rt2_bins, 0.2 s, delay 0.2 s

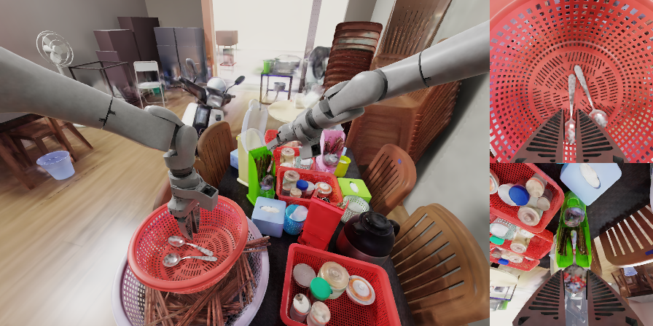R 721 -84 351, 61 36 -70, -49 87 2, 41. L 438 196 186, -8 2 -100, -93 35 8, 20. Base. Camera 53 25 746, 81 1 -58, 1 -100 1

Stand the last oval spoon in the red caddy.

0 128 128 127 127 127 129 255 128 128 127 129 129 127 213 128 128 128
